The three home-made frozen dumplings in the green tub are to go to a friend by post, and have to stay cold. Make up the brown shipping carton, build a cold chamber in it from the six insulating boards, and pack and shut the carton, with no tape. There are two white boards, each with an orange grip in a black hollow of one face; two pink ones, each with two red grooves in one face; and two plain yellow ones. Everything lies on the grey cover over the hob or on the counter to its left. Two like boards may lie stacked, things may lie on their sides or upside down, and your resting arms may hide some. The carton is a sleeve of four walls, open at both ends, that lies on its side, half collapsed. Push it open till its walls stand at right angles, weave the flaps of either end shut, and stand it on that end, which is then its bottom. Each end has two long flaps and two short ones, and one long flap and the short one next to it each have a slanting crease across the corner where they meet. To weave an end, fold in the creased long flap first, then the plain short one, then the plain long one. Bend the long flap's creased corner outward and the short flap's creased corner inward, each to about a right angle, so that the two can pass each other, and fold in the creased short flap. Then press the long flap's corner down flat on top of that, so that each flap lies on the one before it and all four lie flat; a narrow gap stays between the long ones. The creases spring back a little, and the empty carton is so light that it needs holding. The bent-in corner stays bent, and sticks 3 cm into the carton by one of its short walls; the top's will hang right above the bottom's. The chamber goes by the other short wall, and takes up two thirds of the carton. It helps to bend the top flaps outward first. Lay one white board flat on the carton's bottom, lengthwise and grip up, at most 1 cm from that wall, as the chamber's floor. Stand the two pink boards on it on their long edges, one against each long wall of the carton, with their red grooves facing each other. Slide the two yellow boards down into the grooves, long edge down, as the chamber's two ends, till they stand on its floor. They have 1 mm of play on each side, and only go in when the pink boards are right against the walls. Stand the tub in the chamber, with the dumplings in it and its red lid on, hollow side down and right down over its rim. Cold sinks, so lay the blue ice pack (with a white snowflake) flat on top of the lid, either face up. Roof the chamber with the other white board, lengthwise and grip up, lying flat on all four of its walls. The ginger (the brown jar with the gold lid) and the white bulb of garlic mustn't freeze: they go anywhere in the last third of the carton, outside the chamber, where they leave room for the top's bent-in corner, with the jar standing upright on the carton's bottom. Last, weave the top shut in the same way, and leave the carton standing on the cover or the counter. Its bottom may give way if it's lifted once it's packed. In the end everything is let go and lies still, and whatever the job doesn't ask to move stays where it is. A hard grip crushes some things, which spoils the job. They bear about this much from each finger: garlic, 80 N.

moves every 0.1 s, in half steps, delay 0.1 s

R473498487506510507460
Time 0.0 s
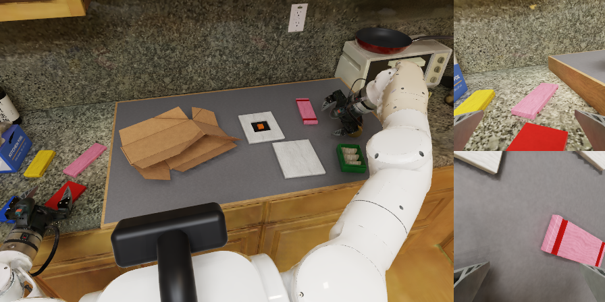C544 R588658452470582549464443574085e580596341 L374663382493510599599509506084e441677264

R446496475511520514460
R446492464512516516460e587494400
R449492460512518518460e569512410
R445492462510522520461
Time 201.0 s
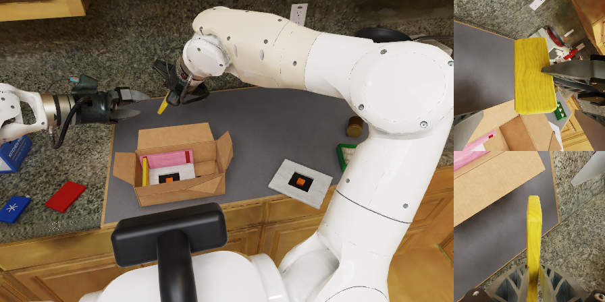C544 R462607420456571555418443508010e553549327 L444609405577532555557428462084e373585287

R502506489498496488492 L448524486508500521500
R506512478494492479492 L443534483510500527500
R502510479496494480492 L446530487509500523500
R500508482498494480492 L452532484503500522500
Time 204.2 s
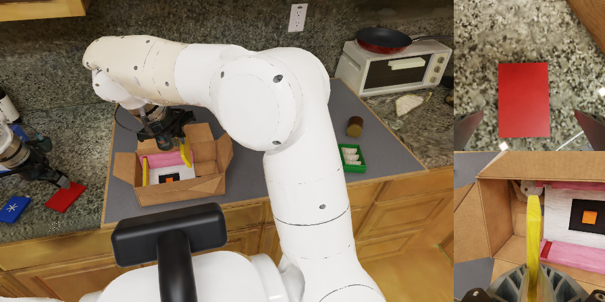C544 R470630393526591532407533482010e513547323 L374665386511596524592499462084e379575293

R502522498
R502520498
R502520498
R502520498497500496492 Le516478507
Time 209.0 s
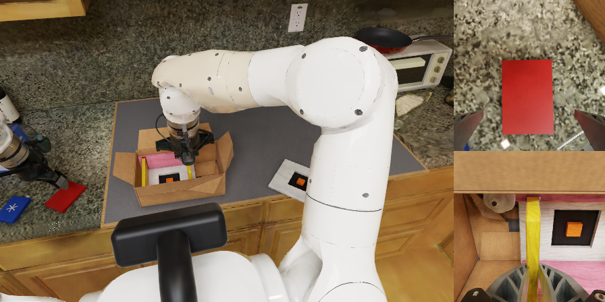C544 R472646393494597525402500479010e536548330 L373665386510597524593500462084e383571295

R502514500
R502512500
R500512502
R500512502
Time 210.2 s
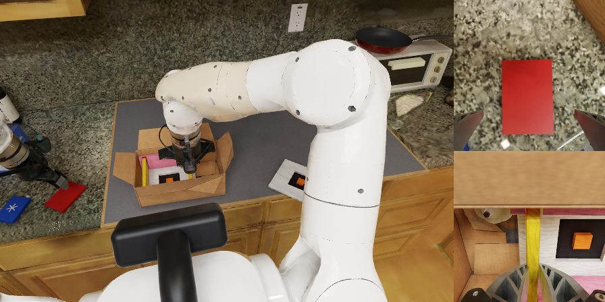C544 R472654394494597525402499479010e535550333 L373665386510597524593500462084e383571295

R500510500
R500512500
R502514498
R502516498
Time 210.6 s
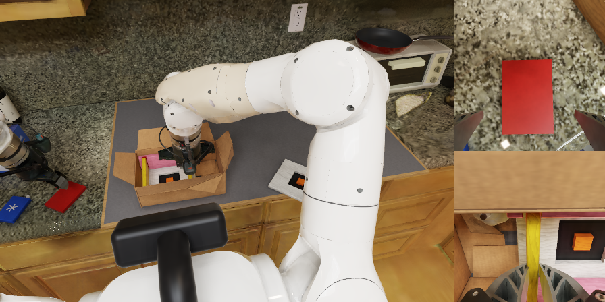C544 R472655394494596526402499479010e535550333 L373665386510597524593500462084e383571295

R500500500
R500500500500500500492
hold
hold
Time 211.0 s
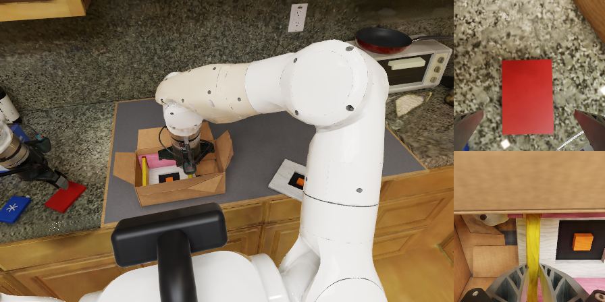C544 R471655394494596526402499479010e535550333 L373665386510597524593500462084e383571295

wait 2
R502502498500500500514 L501530506500498500500
R502502498500500500505 L500560512
L503552505
R500476502 L503542504498498500500
R498456502 L502538510
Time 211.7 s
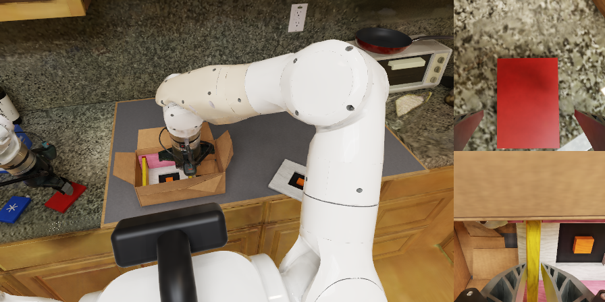C544 R472655393494597525402499479015e535550333 L373674387510597524593500463084e382574298

R497458507 L503534504
R499464504 L502520502
R500466502 L503514504
R499464504 L502514502
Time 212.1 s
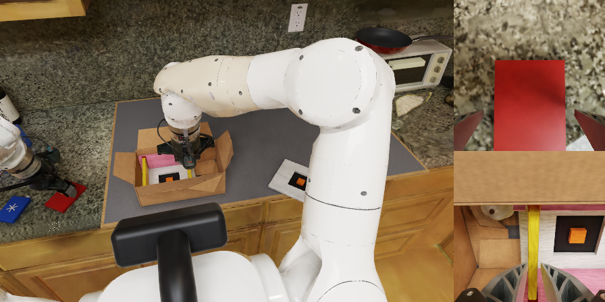C544 R472648394494597525402499479015e536548331 L373679388509597524593500464084e382576300

R499470504 L502512502
R498476502 L502510502
R498478502 L502510502
R500480500 L502508502e508496507
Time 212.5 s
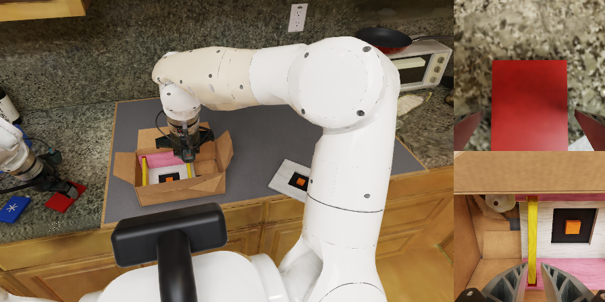C544 R472644394494597525402499479015e536547329 L373681388509597524593500464084e382577300

R500480500 L502508502e508494509
R498480502 L498508498
R498484502 L496506501
R498490502 L498504500
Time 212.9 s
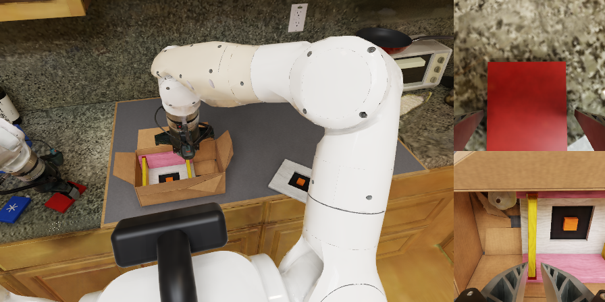C544 R472641394494597525402499479015e537547328 L374682389510597524593500463084e383577302

R500494500 L500504498
R500494500
R500494500
R500496500
hold
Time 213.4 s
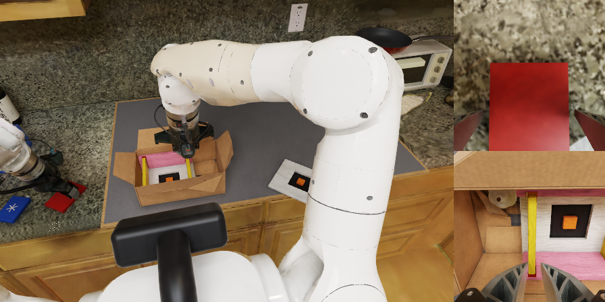C544 R472640394494596526402499479015e537547328 L374682389509597524593500464084e383577302

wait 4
L500500500500500500460
L500500500500500500460
L500500500500500500460
L500500500500500500460
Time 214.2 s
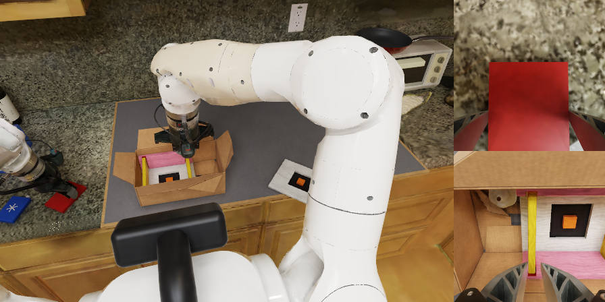C544 R472640394494596526402499479015e537546328 L374682389509597524593500463069e383577302

L500500500500500500460
L500500500500500500460
hold
hold
R514466507507502503540
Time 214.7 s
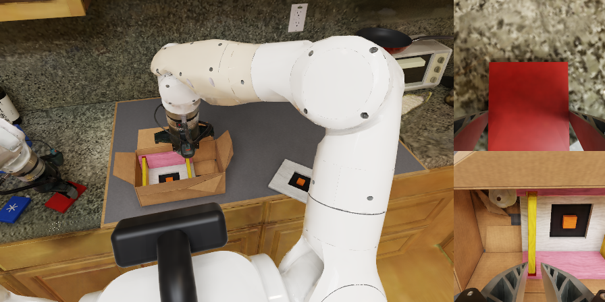C544 R472640394494596526402499479015e538546327 L374682389509597524593500463069e383577302

R530432514515502505540
R550446522526504507540
R565480527531506510538
R547502511518504507525
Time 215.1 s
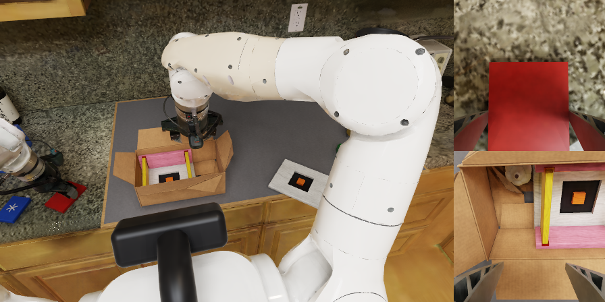C544 R478631398491591540402498481067e545544321 L374682389509597524593500463069e383577302

R548498513518504507510
R556494523528504508500
R550500514520504508500
R547500509516502507500
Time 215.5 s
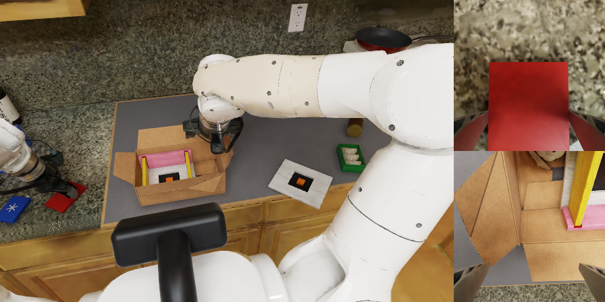C544 R489630403489583554401497485084e557544316 L374682389509597524593500463069e383577302

R559498516520504506500
R566502515522506506500
R564502511517504503500e565532480
R567506508513504501500e562534483
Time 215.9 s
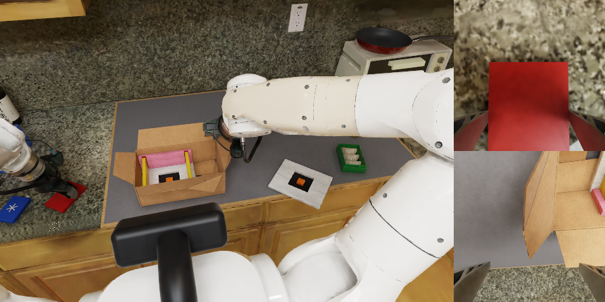C544 R502629407489574566401496487084e568548311 L374682389509597524593500463069e383577302

R570506510511506502500
R540504504507504503500
R540502504504504501500
R560508506503504495500
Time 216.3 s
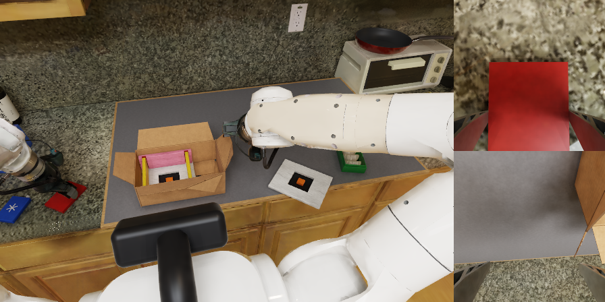C544 R513630409491569571400496491084e578553308 L374682389509597524593500463069e383577302

R571510506503506495500
R539504502
R539504502502504498500
R558508504501504496500
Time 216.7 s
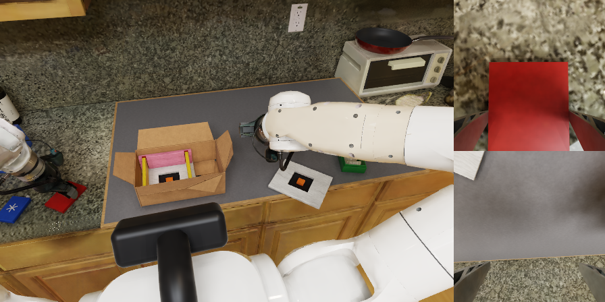C544 R525631410496568573400499495084e583557304 L374682389509597524593500463069e383577302

R571508506501506496500e538534476
R539502502e525526484
R540504504502504500500
R558508506503504495500
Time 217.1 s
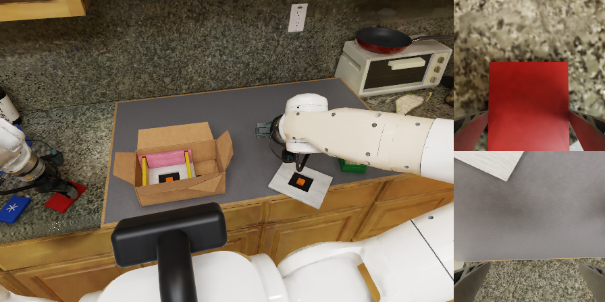C544 R537633411501568574400503498084e588561300 L374682389509597524593500463069e383577302

R569508506503506495500
R538500504
R540500506502504500500
R558506506502504498500
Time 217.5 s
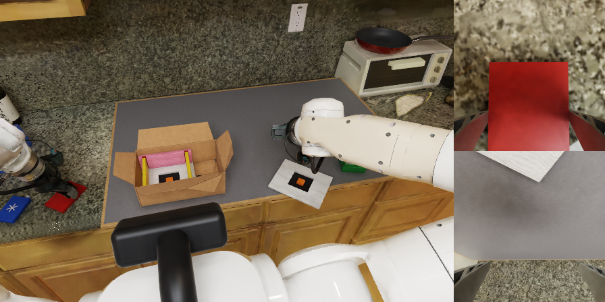C544 R548634412505567574400505502084e591563296 L374682389509597524593500463069e383577302

R571506508503506495500
R542498506
R544504503498504498500
R560510502494506499500
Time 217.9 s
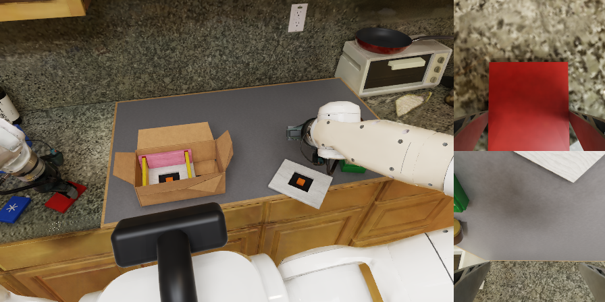C544 R559636413509566574400507505084e592565292 L374682389509597524593500463069e383577302

R576510503494508499500
R546500503
R547504500492504502500
R560514494484504503500
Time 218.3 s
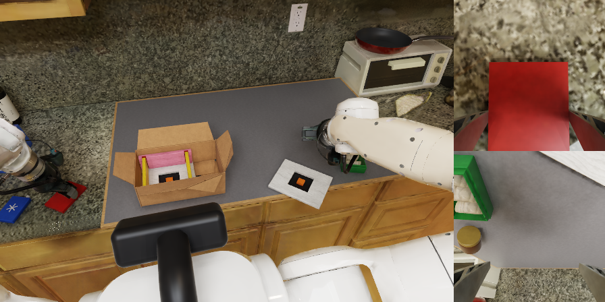C544 R570638413511570571401507508084e592565290 L374682389509597524593500463069e383577302

R579514496482508504500
R547506498490504502500
R546512495487504505500
R553522489479504506500
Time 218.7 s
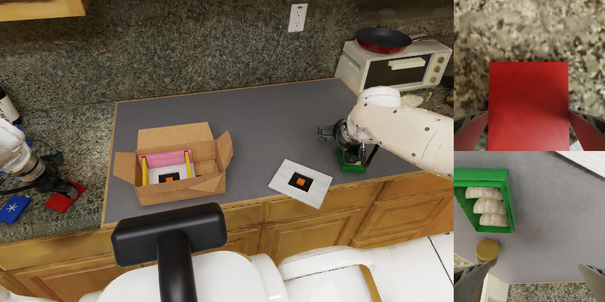C544 R581641412511577563401505511084e592564290 L374682389509597524593500463069e383577302

R562518493481508506500
R532514495489504504500
R524514497489502504500
R525514495487502505500
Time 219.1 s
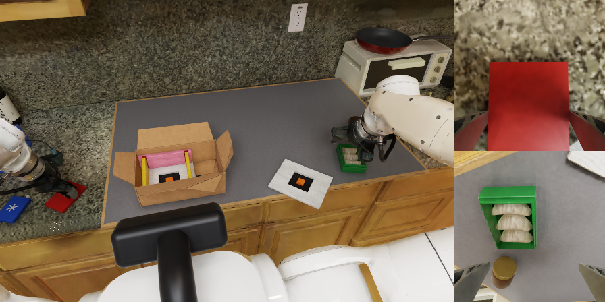C544 R590644410510584553401503513084e592564293 L374682389509597524593500463069e383577302

R530512496489504504500e486484519
R522512496493502504500e483480518
R523508495492502500500
R520506496492502500500
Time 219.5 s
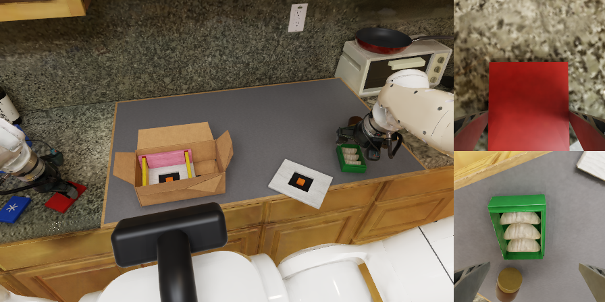C544 R594646409507588547401500514084e590563296 L374682389509597524593500463069e383577302

R516506497
R513508495494500501500e482480514
R513508495495500503500e477476519
R518502496496502499500
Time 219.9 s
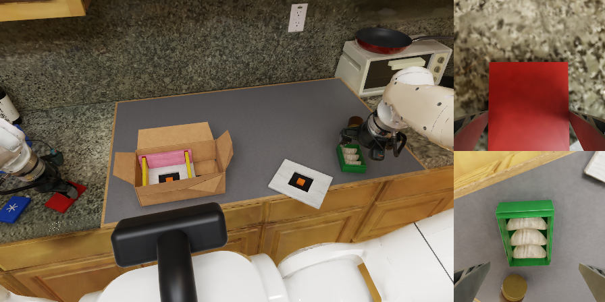C544 R596647409505590543401499515084e589562299 L374682389509597524593500463069e383577302

R512502498
R504502499
hold
hold
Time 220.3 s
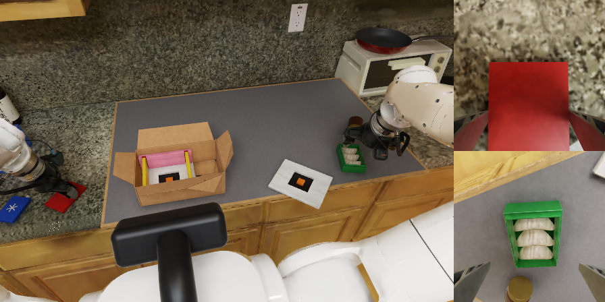C544 R598647408506590542401500516084e588560300 L374682389509597524593500463069e383577302

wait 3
R500528510500494500500
R502550520502490500500
R499556516500492500500
R496548511500494502500e499508525
R499538513e495502524
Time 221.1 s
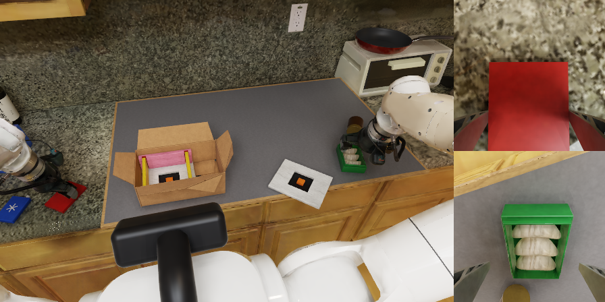C544 R598655412505590544401500510084e590564303 L374682389509597524593500463069e383577302

R507532505
R502522508500498498500
R501522506
R501520504
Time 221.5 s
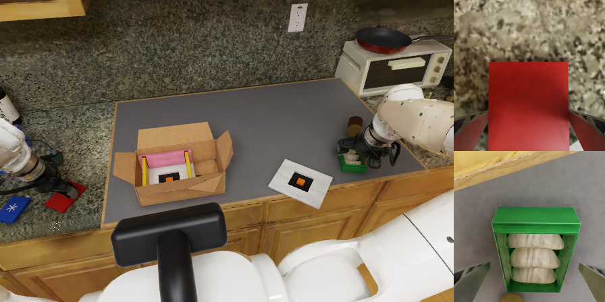C544 R599660413505590543400501508084e589564307 L374682389509597524593500463069e383577302

R501518504
R501516504
R501516504
R501516504e496500511
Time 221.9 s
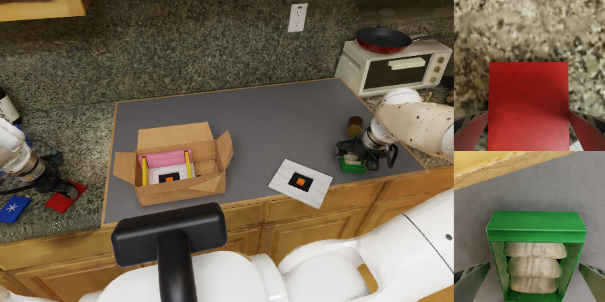C544 R599663414504590543400501508084e590566308 L374682389509597524593500463069e383577302

R502510502e495498507
R502504500
hold
hold
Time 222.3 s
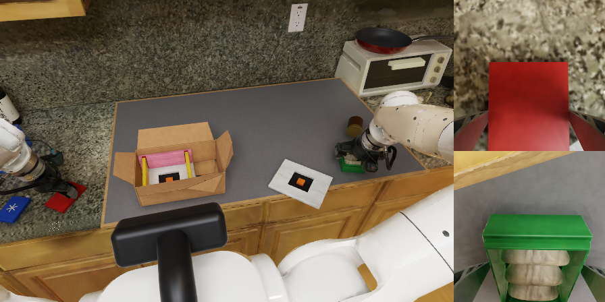C544 R599665415504590543400501508084e589566309 L374682389509597524593500463069e383577302

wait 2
R500500500500500500460
R500500500500500500460
R500500500500500500460
R500500500500500500460
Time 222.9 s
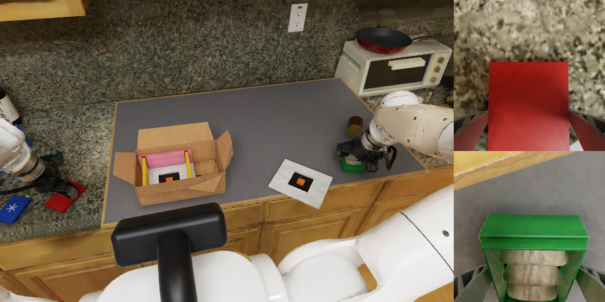C544 R599665415504590543400501508070e589566309 L374682389509597524593500463069e383577302

R500500500500500500460
R500500500500500500460
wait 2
R487458497500496500490
R474416493500490500490
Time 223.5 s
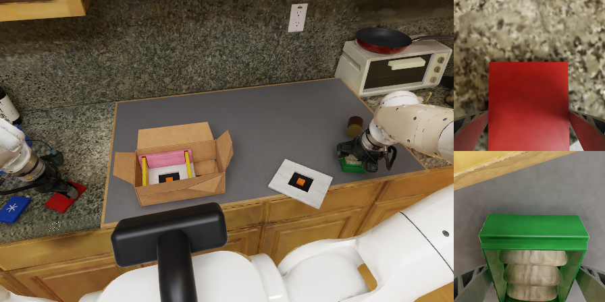C544 R599664414504590543400501508070e589565309 L374682389509597524593500463069e383577302

R441402492504476499490
R417420485504466499490
R416444481502466500490e470458476
R432452486502472500490e466460485
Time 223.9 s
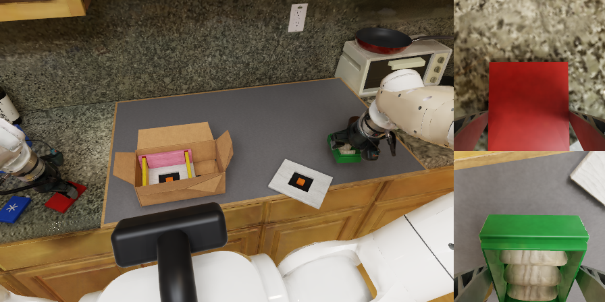C544 R586649411495590543400499490070e586559303 L374682389509597524593500463069e383577302

R443458483499476496490
R463472489500484498490
R459474490502484498490
R446472487502478498490e474474491
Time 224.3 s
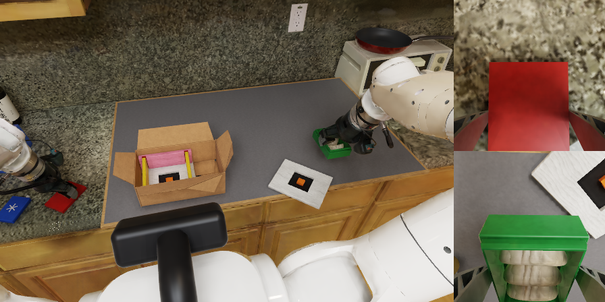C544 R575642409490590542403500475070e581554300 L374682389509597524593500463069e383577302

R431464484500474500490e467470490
R439468482500474498490
R437474482500472498490
R435476483502474500490
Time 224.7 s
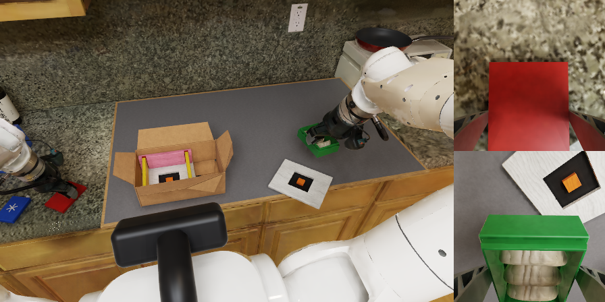C544 R562637405482590539409500458070e577550299 L374682389509597524593500463069e383577302

R435478483502474500490e476482495
R433480481500472500490e473480499
R439482482499474496490
R437486482500476498490
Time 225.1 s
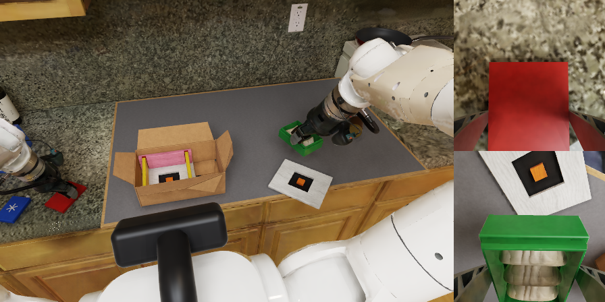C544 R549632402475590536419500442070e574547298 L374682389509597524593500463069e383577302

R433488481500474498490
R437488482500474498490
R439488482500474498490
R435488481500474500490
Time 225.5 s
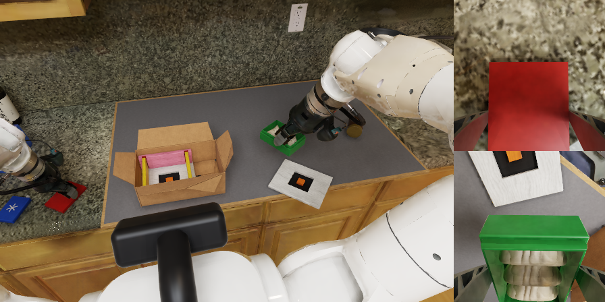C544 R535629399469590531431501428070e571546299 L374682389509597524593500463069e383577302

R437488482500474500490
R439490482498474498490
R437488482500474498490
R440486486500476498490
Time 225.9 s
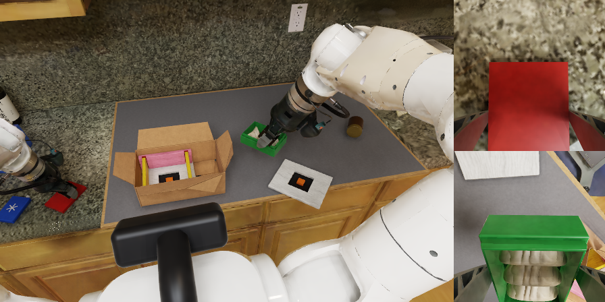C544 R522626395464590524446500416070e568545302 L374682389509597524593500463069e383577302

R439488484500474500490
R436490485500472500490
R439492484500476498490
R439494484500476498490
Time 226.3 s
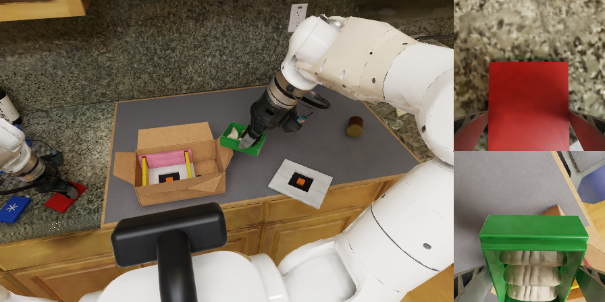C544 R508624391460590516462500407070e565544305 L374682389509597524593500463069e383577302

R435496483500472498490
R441498484500476498490
R442504486500476498490
R435506483500472500490
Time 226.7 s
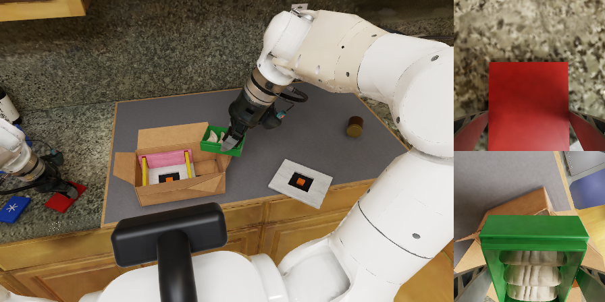C544 R495623388458590509480500402070e559543310 L374682389509597524593500463069e383577302

R439508484500474498490
R439510484500476498490
R438510484500476498490
R444512485500476498490
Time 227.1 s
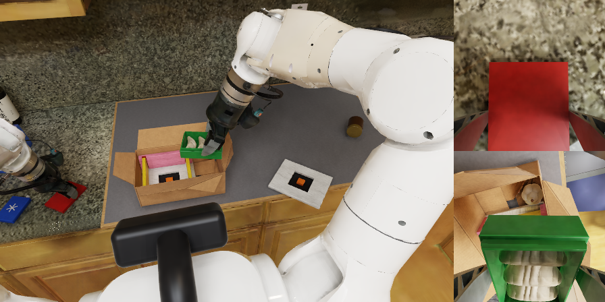C544 R482624384457590501498500400070e553543316 L374682389509597524593500463069e383577302

R468508492500486498490
R474508493500488498490
R470504494500488500490
R470506492500488500490
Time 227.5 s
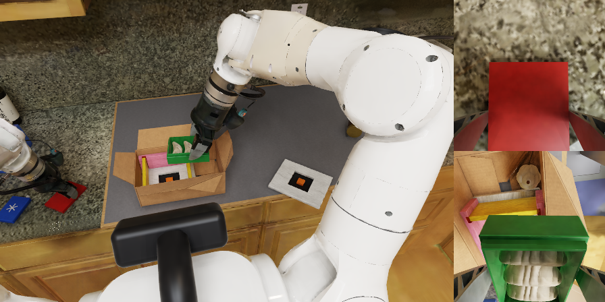C544 R474625382458591496510500400070e548544320 L374682389509597524593500463069e383577302

R478506494500490500490
R483504495500492500490
R485502497500494498490
R487502497502494498490
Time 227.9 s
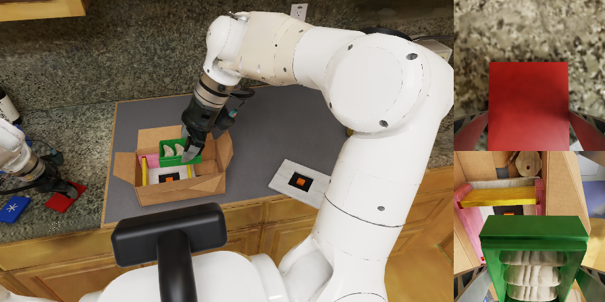C544 R470626381458590493516500401070e545544323 L374682389509597524593500463069e383577302

R487502497502494500490
R487502497500494500490
R487502499
R494502499
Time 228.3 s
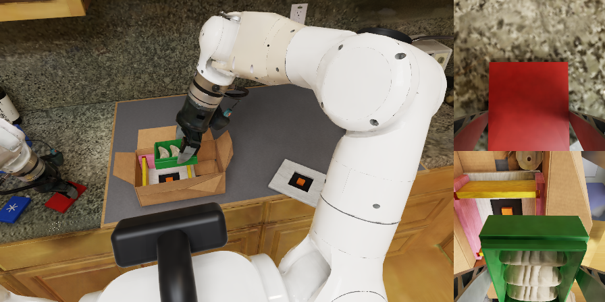C544 R467626380458591491520500402070e543545324 L374682389509597524593500463069e383577302

hold
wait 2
R482512520500498500490
R461524539502496500490
R453534547
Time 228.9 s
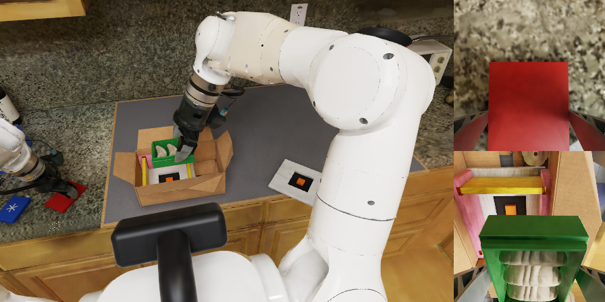C544 R464628383458591491521500402070e541546326 L374682389509597524593500463069e383577302

R471524527
R477536519
R474550522500498500490
R481546516
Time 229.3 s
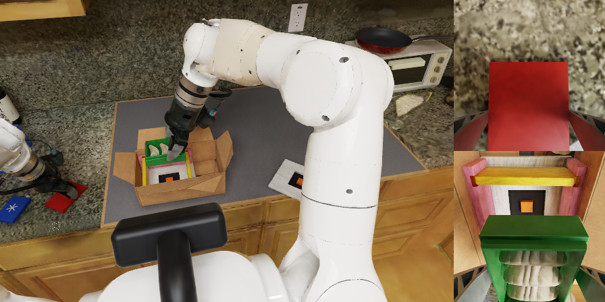C544 R458634389459591492522501402070e534550333 L374682389509597524593500463069e383577302

R491550506
R497558505
R501544496
R503540495
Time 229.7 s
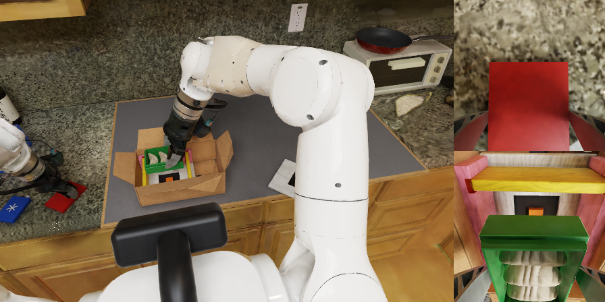C544 R456644391459591491523501403070e531554337 L374682389509597524593500463069e383577302

R500540500
R503548495
R504528497
R502522498
